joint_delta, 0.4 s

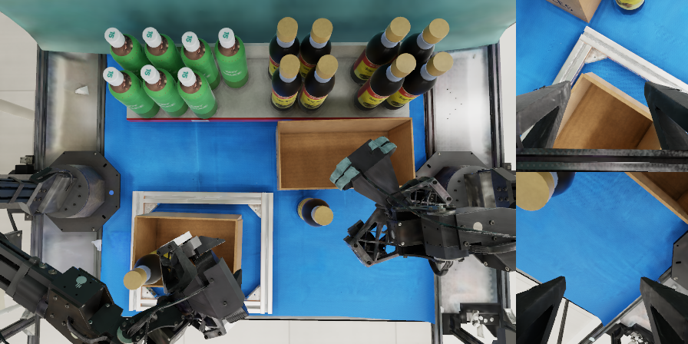R joints 8 -13 4 0 99 59, -39 -188 313, 0 0 -100, 62 -78 0, 54. L joints -30 -2 -2 30 78 -62, -112 65 311, 30 -47 -83, -86 -51 -3, 53. Camera 3 2 870, 6 2 -100, 0 -100 -2

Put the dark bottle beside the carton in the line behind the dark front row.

R497537461500488513501 L415438579530540409501
